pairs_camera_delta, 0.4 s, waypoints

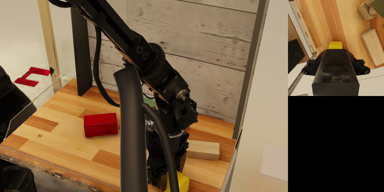R 36 123 554, 0 81 59, 64 -45 62, 29. Camera 453, 0 -81 -59

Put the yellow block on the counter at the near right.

grip=+17
